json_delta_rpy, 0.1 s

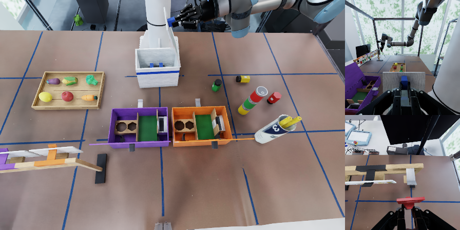R 650 -756 247, 29 0 -96, 3 -100 1, 20. L 208 69 353, 2 -94 -35, -100 -2 -1, 19. Camera 850 -8 793, -43 7 -90, 7 100 5

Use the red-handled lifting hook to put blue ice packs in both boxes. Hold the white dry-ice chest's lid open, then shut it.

{"right": {"rotation": {"roll": 0.1, "pitch": -0.1, "yaw": 0.0}, "grip": 0.01}, "left": {"position": {"x": 0.0, "y": 0.5, "z": 0.2}, "grip": 0.00}}
